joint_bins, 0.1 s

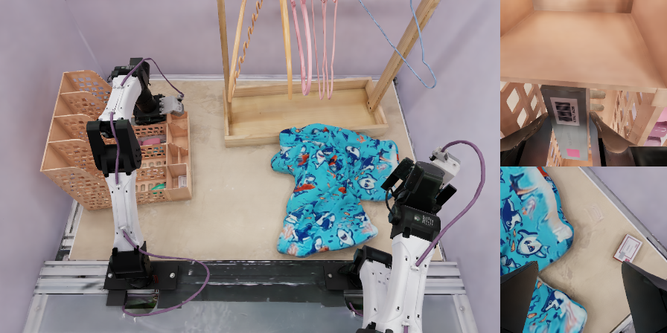R joints -21 35 38 -39 17 12, 188 -422 186, 62 -56 -55, -67 -74 0, 83. L joints 3 143 131 -71 4 87, 512 359 55, 14 -6 -99, -98 -11 -14, 35. Camera -159 6 953, 48 0 -88, 0 -100 0

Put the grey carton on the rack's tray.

125 128 125 130 131 132 184 128 124 126 128 128 128 0
